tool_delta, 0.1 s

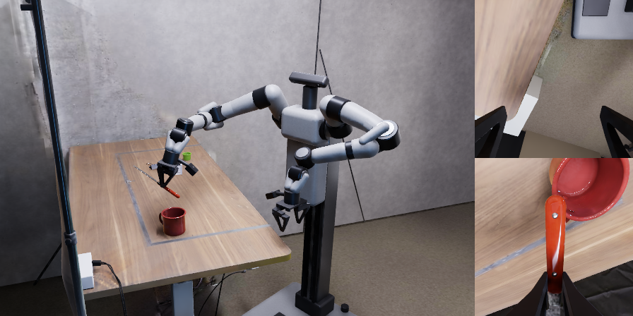R -277 674 1555, -29 95 -11, -14 -15 -98, 14. L 192 784 1445, -1 100 -2, 72 2 70, 89. Base. Camera 841, 0 34 94, 100 0 0

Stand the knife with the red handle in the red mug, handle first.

R503500509501498494486 L500500500
